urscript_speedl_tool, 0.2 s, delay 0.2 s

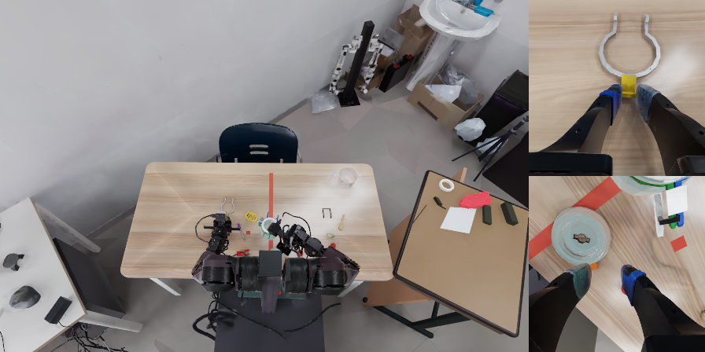R 91 1258 402, -15 98 10, 57 0 82, 27. L -184 1324 563, 7 50 86, 100 -1 -7, 13. Camera 1337, 0 86 51, 100 0 0

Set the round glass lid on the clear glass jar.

speedl(in_tool([0.009, -0.012, 0.011, 0.02, -0.02, -0.06]), a=5) # right
rq_move(179) # right
speedl(in_tool([0.000, 0.000, 0.000, 0.00, 0.00, 0.00]), a=5) # left
rq_move(255) # left
